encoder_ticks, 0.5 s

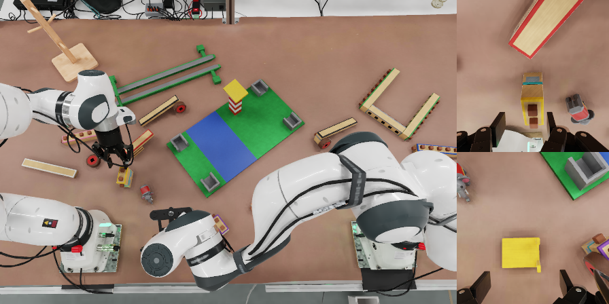R joints 75 43 26 -88 -38 123 111, -17 184 83, 23 1 -97, 12 -99 2, 87. L joints -9 -8 -11 -158 -9 121 -7, 220 423 96, -50 4 -87, -9 -100 0, 53. Camera -87 15 1036, 35 1 -94, -1 -100 -1
2896,2533,2342,1045,1620,3447,3312,87,1943,1959,1923,248,1950,3423,1964,53

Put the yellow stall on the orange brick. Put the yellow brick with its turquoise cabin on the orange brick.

2922,2570,2324,1083,1598,3451,3333,88,1937,1967,1917,233,1935,3451,1952,54
